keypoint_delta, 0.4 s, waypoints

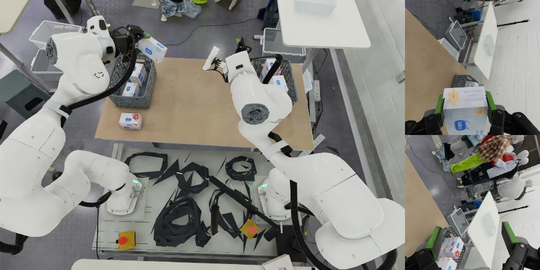R 110 581 600, -8 31 95, 39 -87 32, 82. L -225 608 673, 54 52 66, 47 -84 27, 55. Camera 1069, 0 91 42, 100 0 0

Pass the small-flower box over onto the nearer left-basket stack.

R582552533495534468557573485 L442567572483609413498525436
